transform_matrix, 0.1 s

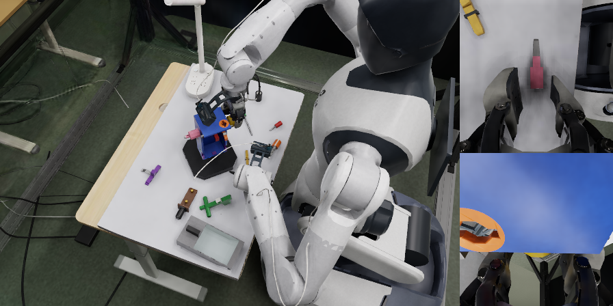R 371 10 230, 1 1 -100, 70 -72 0, 51. L 252 71 21, 3 -52 -85, -100 -5 0, 31. Camera 110 743 1244, 19 -51 -84, -94 -35 0
right matrix: 0.718 0.696 0.006 0.371 0.696 -0.718 0.012 0.010 0.013 -0.004 -1.000 0.230; gripper: 0.051
left matrix: 0.046 -0.999 0.026 0.252 -0.851 -0.053 -0.522 0.071 0.523 0.002 -0.852 0.021; gripper: 0.031

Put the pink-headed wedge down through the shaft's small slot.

right matrix: 0.718 0.696 0.006 0.371 0.696 -0.718 0.011 0.010 0.012 -0.004 -1.000 0.230; gripper: 0.052
left matrix: 0.046 -0.999 0.023 0.251 -0.851 -0.051 -0.523 0.070 0.524 0.004 -0.852 0.018; gripper: 0.030
